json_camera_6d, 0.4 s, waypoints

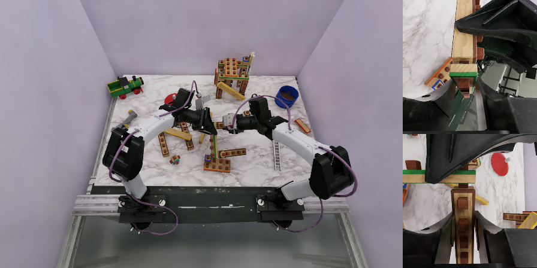R 105 -40 907, -85 5 52, -6 -100 0, 31. L 50 -11 882, 86 22 46, 48 -5 -87, 31. Camera 939, 2 -48 -87
{"right": {"position": [0.105, -0.040, 0.907], "rotation": [-0.522, 0.027, -0.853, -0.056, -0.998, 0.003], "gripper": 0.031}, "left": {"position": [0.050, -0.011, 0.882], "rotation": [0.173, -0.974, 0.149, 0.485, -0.048, -0.873], "gripper": 0.031}}

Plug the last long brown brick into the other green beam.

{"right": {"position": [0.081, -0.042, 0.882], "rotation": [-0.418, 0.079, -0.905, -0.093, -0.995, -0.044], "gripper": 0.000}, "left": {"position": [0.055, -0.013, 0.885], "rotation": [0.174, -0.977, 0.124, 0.483, -0.025, -0.875], "gripper": 0.000}}
